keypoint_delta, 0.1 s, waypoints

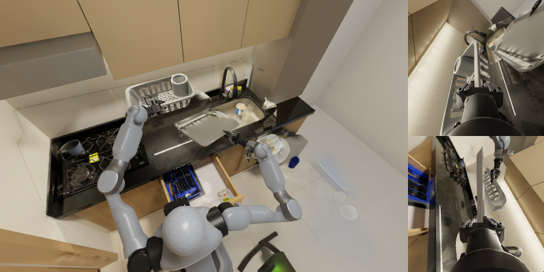R 137 971 770, -77 13 62, 11 -93 34, 21. L -255 814 886, 32 51 80, 27 76 -59, 26. Camera 1185, 0 80 61, 100 0 0

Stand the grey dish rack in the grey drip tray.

R468515519507490509501530495 L498500500495480515510519485
